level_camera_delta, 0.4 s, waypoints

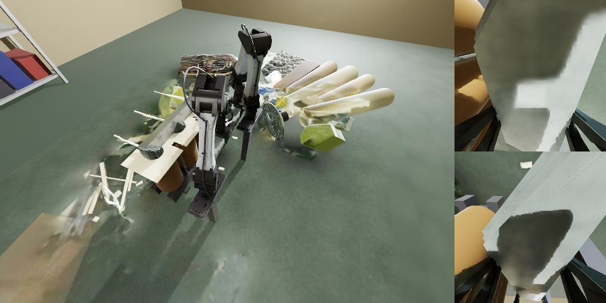R 51 724 832, -13 97 -21, 92 4 -39, 76. L -41 733 620, -3 100 0, 92 3 -40, 76. Camera 1076, 0 81 59, 100 0 0

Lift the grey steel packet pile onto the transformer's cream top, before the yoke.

R460390490502493507460 L470390490506493504459
